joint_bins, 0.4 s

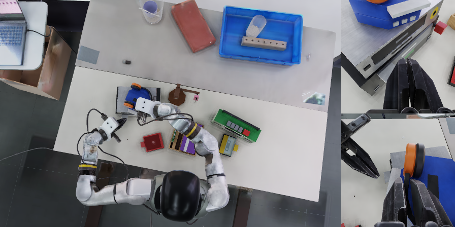R joints -88 0 45 36 39 45 35, 299 204 166, 7 80 -59, 100 -8 1, 7. L joints 26 73 21 -8 -54 10 -47, 252 252 111, 66 -57 -49, -65 -76 1, 0. Camera 106 41 1333, 16 2 -99, 14 -99 0

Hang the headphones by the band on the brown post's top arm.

109 120 128 118 127 147 134 0 118 100 99 156 161 76 89 0
